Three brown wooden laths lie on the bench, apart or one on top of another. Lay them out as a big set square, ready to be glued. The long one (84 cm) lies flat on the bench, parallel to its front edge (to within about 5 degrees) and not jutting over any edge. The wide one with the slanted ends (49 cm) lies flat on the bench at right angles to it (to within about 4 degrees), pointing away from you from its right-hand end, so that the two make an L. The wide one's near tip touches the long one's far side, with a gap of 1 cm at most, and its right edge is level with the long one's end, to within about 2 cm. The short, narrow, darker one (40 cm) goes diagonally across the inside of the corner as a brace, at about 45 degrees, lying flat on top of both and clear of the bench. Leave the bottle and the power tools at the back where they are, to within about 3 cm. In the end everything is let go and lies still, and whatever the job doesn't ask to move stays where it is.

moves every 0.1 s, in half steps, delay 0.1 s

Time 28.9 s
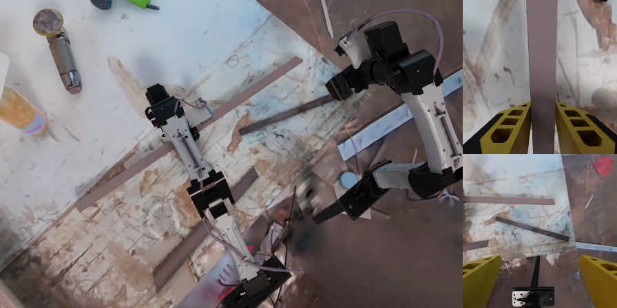C575 R573739371470587538578500562094 L469804353520597512559498419025

L503486505
L500486506
L503494505
hold
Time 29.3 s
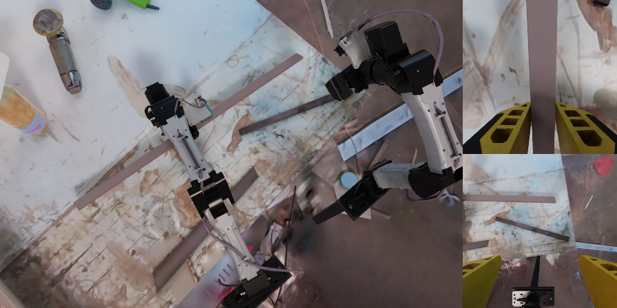C575 R573739371470587538578500562094 L469802354520597515559500419025

hold
hold
hold
hold
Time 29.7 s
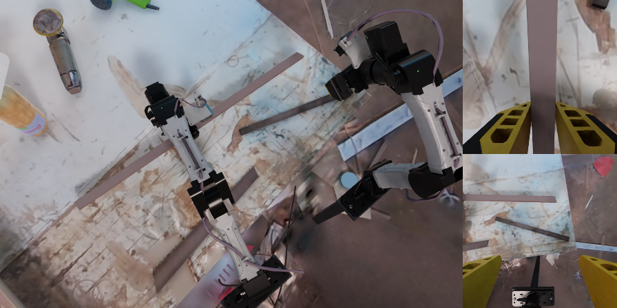C575 R573739371470587538578500562094 L469801354520597515559500419025

hold
L513504491500494500490
L525506485500488500490
L554504466499476498490
L573478459502468499490
L561478470506468502490
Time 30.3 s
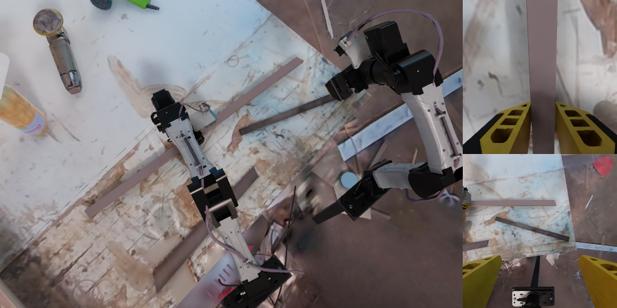C575 R573739371470587538578500562094 L474810351522597513563496422025

L542498479506474502490
L517520484504480501490
L510532480498486499490
L503518484499490502490
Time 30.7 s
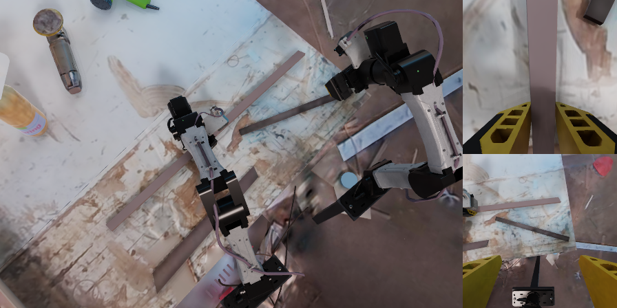C575 R573739371470587538578500562094 L482813349520596517570499428025

L498508493501494502490
L498502491
L499502489
L501502490
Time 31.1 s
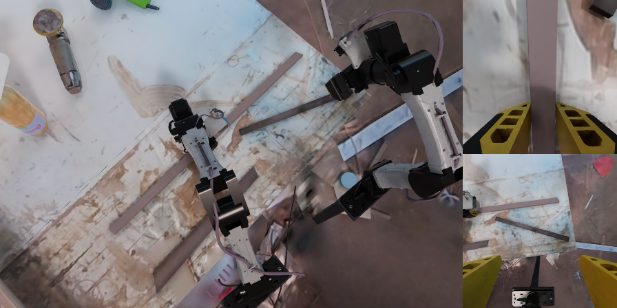C575 R573739371470587538578500562094 L482815349519597518571499429025

L501502490
L501502490
L501502490
L501502490
L501502490
L500502492
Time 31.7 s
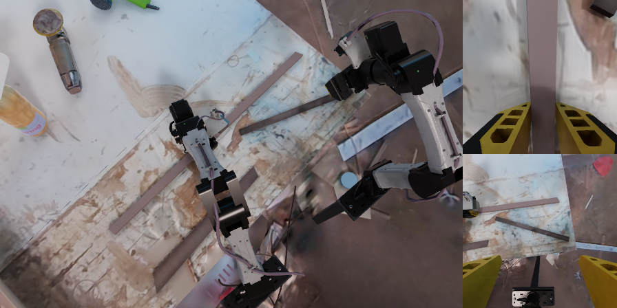C575 R573739371470587538578500562094 L482815349518596519571501429025

L500502492
L500502494
L500502494
L499502496
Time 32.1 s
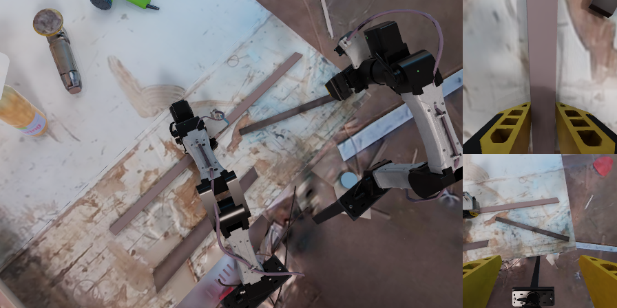C575 R573739371470587538578500562094 L482815349518596519571500430025

L499500496
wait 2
R489510488500492500500 L498502499500498500538
R475520478500482500500 L498500499500498500538
R454536457500466500500 L498500499499500502528
R438542440503454503500 L494502500
R423552421503440503495 L494482500504504507500
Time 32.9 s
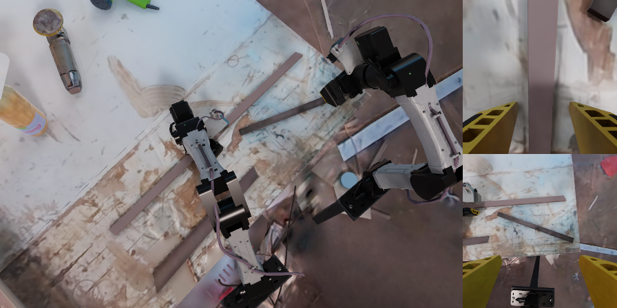C575 R569744368468588534572500569094 L483815348520596519574498432062

R413560412503432503495 L494462500510504509500
R409566407501428502494 L493432502510504509500
R409570405501428502500 L491406508512504510500
R409570405501426504500 L485386487510488507500
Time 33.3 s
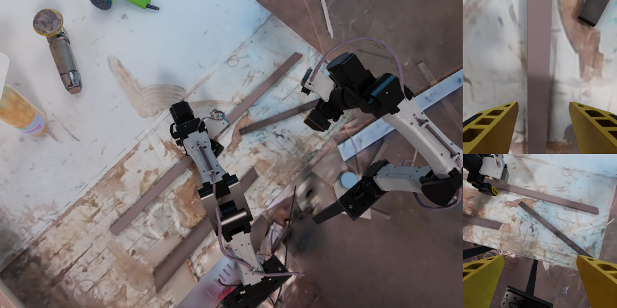C575 R554755355458588521544499590087 L483810347519596520574499432062

R412568403499426504500 L475370472515472506500
R412570403499426502495 L467362442515450504508
R410576403498424499495 L468376411511436499508
R412582403498424499495 L473396394508426494509
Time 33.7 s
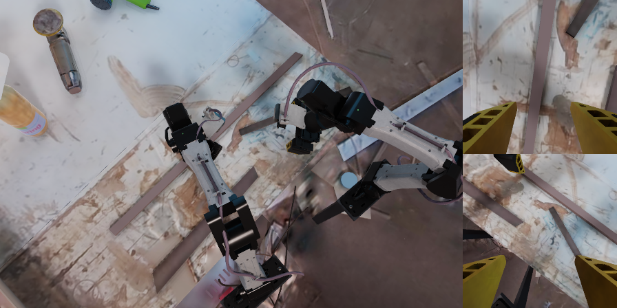C575 R538767340451587504506499600083 L480789340514594530584505445068

R414580402498424499500 L473406392507422492505
R417580401498424499500 L473408392507420492507
R417580401498422499500 L471404393508418494505
R417578401498422501495 L469406393507418496507
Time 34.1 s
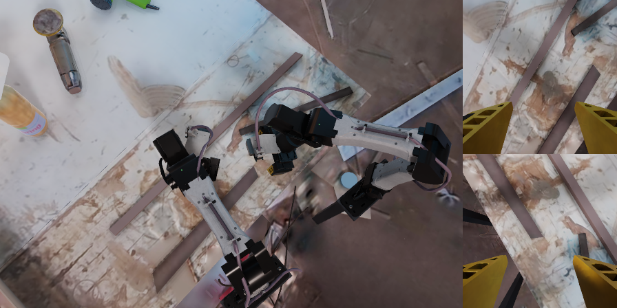C575 R523781326455588486468499595080 L477771321504592538599502483078

R412570403496422505495 L467408392509418498505
R416554417497432510500 L465408392508418500507
R422546431496440513500 L463408391508418500505
R447538453497458512500 L461410405509426505506
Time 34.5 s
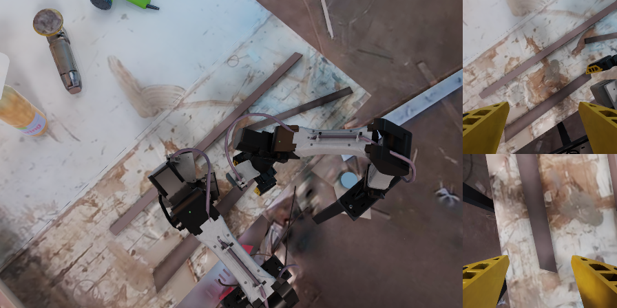C575 R511797313467589470437503577075 L474755301490590541596499527087

R465532471497472512500 L459404419512432510500
R478512481497484510500 L466422438509448511500
R486500485496490507500 L470438454505460510500
R492498485496492505500 L476462474502476509500
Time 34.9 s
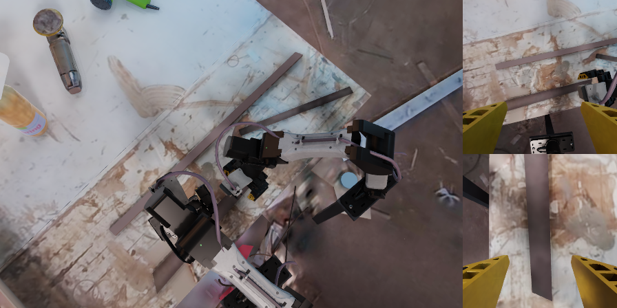C575 R507802310468588466428500569075 L470743287475588540582497557091

R492498485494492505500 L478476489500486508500
R492498485495494503500 L484484497498494508500
R494498486495494503500 L484484497498496508500
R493498488497496503500 L484484497498498508500
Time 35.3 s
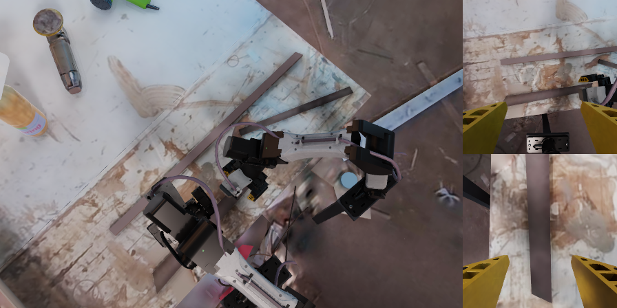C575 R506802309468588465427500568075 L469741285473588539578496563091

R493496494 L485484500498498508500
R497498497 L487490500498500508500
L491498502
L493502502
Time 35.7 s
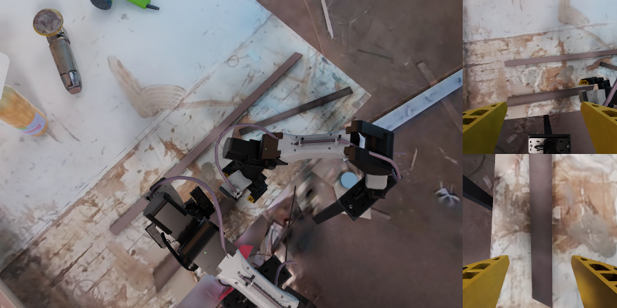C575 R506802308467587463426500567075 L468739285469587538577499564091

L494502505
L497500503
hold
hold
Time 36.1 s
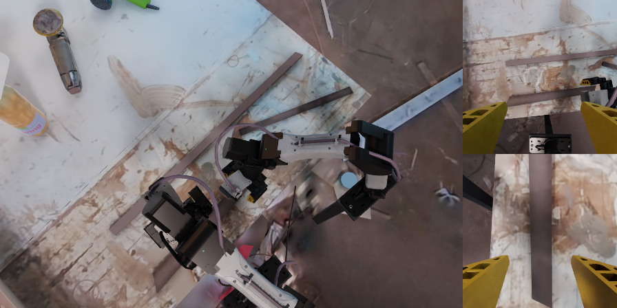C575 R506802308467587463426500567075 L467739285469587537577500564091

hold
hold
R499520502
R499538502
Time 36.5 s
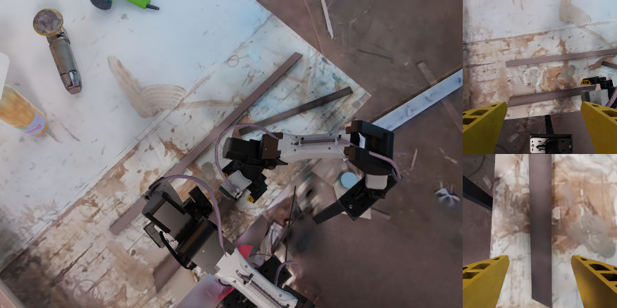C575 R505802308466587463426499567075 L467739285469587538577500564091

R506560502
R518576501498500491500
R522568502498500491500
R520552502498500491500
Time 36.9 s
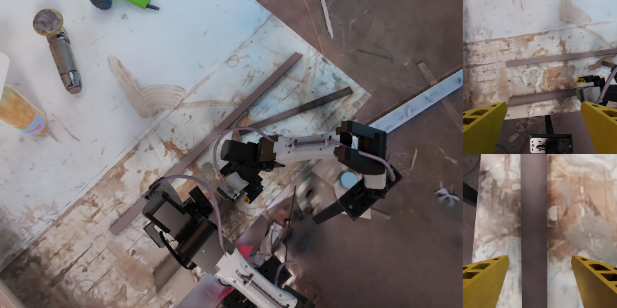C575 R503810308464586464426498567075 L467739285469587538577500564091

R518530501500500494500
R516520503
R516516503
R516516503
